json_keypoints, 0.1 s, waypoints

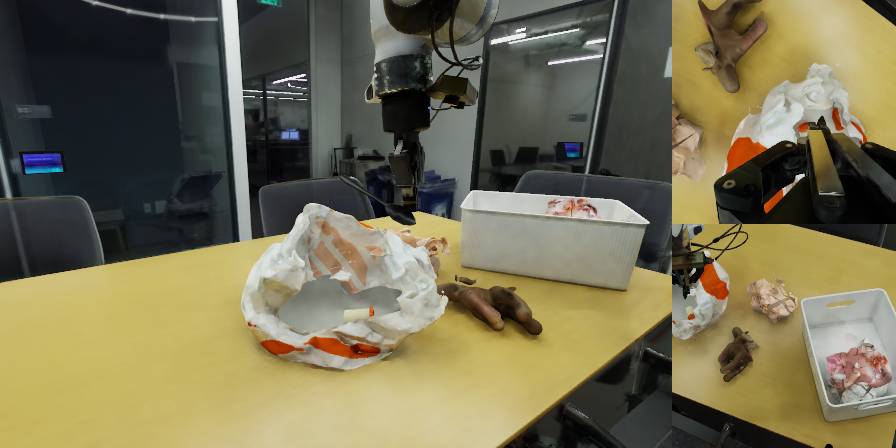R 480 177 233, -12 -3 -99, -59 81 5, 1. Camera 18 554 351, 86 -44 -26, -46 -89 0
{"arm": {"points": [494.6, 180.2, 352.3, 485.8, 168.5, 232.7, 473.8, 185.1, 233.7]}}

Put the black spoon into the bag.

{"arm": {"points": [469.7, 227.8, 360.0, 468.9, 203.2, 242.1, 455.3, 217.7, 240.9]}}
